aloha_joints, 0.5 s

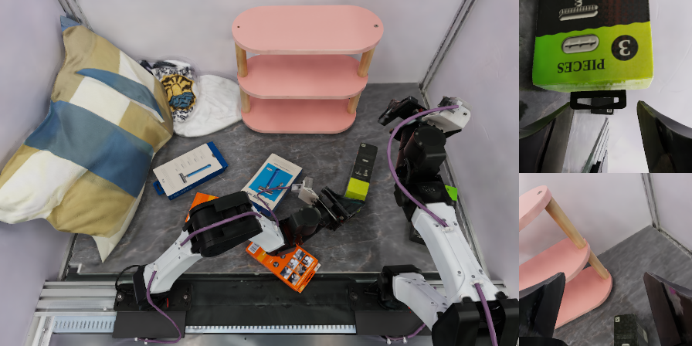R joints 4 55 43 12 24 23, 358 -335 317, 94 -34 1, -30 -87 -40, 85. L joints -69 135 65 61 -18 -84, 228 -238 68, 62 -77 -13, -3 -19 98, 67. Camera -175 -3 944, 51 3 -86, 0 -100 -3
[-1.201, 2.352, 1.138, 1.072, -0.307, -1.473, 0.79, 0.066, 0.964, 0.752, 0.215, 0.417, 0.403, 1.00]

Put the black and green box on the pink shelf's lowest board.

[-1.178, 2.122, 0.829, 1.151, -0.271, -1.468, 0.79, 0.238, 0.941, 0.771, -0.113, 0.602, 0.458, 1.00]
